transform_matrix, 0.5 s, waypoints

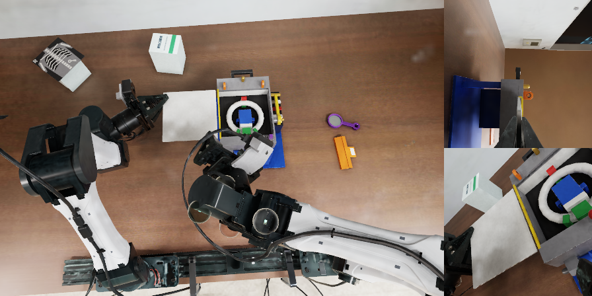R 260 17 204, 88 10 -47, -27 -72 -65, 93. L 436 169 113, 52 -85 0, 0 0 100, 3. Camera 61 30 791, 31 -1 -95, -7 -100 -1
right matrix: 0.399 -0.266 0.878 0.260 -0.691 -0.716 0.097 0.017 0.602 -0.645 -0.470 0.204; gripper: 0.093
left matrix: 0.854 0.001 0.520 0.436 0.520 0.005 -0.854 0.169 -0.003 1.000 0.003 0.113; gripper: 0.003

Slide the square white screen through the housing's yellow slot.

right matrix: 0.401 -0.266 0.877 0.260 -0.691 -0.716 0.099 0.017 0.601 -0.645 -0.471 0.204
left matrix: 0.852 0.009 0.524 0.435 0.524 -0.004 -0.852 0.167 -0.005 1.000 -0.008 0.116; gripper: 0.000
